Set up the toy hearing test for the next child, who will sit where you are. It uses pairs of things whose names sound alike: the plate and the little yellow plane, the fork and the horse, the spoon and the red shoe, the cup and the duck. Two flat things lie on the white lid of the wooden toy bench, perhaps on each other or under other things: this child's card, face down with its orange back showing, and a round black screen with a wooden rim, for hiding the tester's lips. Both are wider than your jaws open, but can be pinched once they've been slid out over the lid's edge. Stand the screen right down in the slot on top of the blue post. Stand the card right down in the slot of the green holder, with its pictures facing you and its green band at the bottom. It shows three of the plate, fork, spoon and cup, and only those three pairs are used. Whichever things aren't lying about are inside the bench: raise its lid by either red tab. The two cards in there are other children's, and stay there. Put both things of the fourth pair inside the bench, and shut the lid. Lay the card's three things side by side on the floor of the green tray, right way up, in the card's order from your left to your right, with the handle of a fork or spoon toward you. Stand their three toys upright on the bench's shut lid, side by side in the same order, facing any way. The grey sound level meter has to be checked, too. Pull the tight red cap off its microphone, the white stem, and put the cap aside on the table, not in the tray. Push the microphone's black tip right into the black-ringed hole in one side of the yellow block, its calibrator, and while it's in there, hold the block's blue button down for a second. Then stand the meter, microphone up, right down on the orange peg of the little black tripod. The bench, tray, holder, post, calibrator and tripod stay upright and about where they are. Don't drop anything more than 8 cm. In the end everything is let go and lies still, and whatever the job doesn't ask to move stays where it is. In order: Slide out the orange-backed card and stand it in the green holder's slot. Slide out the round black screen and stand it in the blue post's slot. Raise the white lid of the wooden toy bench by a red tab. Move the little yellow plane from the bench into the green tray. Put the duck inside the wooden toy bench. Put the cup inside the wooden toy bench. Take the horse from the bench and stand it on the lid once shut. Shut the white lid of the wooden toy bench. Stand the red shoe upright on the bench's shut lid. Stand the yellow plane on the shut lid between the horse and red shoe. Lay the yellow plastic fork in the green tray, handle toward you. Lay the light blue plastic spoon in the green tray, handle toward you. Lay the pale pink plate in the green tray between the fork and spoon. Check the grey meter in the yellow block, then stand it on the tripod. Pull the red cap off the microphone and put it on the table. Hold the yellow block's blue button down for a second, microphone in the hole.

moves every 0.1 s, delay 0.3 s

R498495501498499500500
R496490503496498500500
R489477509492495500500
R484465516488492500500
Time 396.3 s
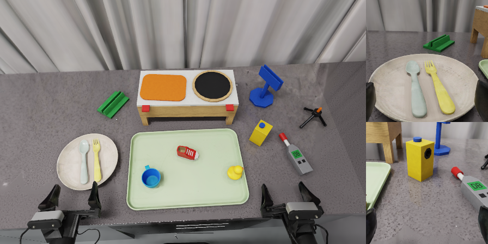C558 R566663296496522598600497505100 L419661295494515599600500506100

R476457525487489499500
R470456531486487499500
R464458536486486499500
R461461539486485499500
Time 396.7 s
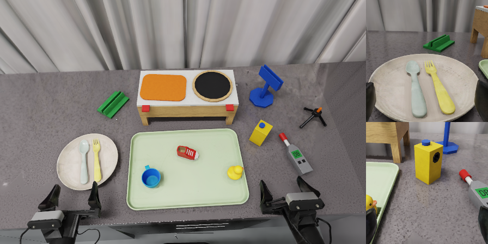C558 R562655300488533594599499513100 L419661295494515599600500506100

R463468536489487499500
R466475532491488499500
R469479529492490500500
R479485519495493500500
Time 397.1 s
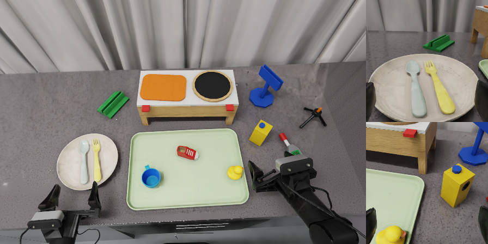C558 R551643310476546585596500527100 L419661295494515599600500506100

R478485519496493501500
R475484521495492501500
R470480526495491501500
R478484518497493501500
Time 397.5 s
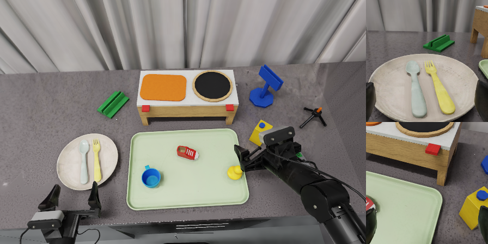C558 R542638320468554578593502537100 L419661295494515599600500506100

R477486517497493501500
R474485519496492502500
R469482524496490502500
R477484515498492502500
